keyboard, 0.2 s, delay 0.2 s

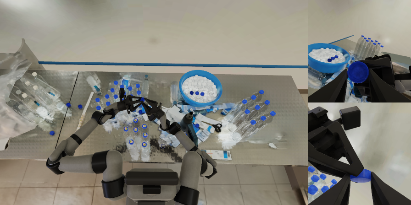R -43 896 541, -76 -41 50, 62 -67 40, 28. L -61 893 544, 96 -8 28, 24 -32 -92, 30. Camera 1229, 1 86 51, 100 -2 0

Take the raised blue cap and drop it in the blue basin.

R> d8 f4 w1 k1 e1 l1 x10 L> a5 f1 s4 z10
